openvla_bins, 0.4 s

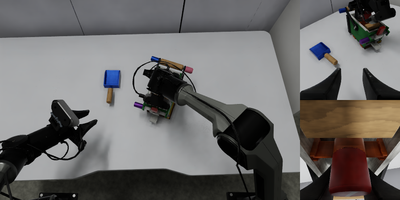R 60 -75 859, 17 -8 98, -94 -31 13, 33. L -187 56 744, 64 -30 70, 66 69 -31, 34. Camera 853, -1 -40 -92

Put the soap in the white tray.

128 128 128 128 128 128 112 128 128 128 128 128 128 87
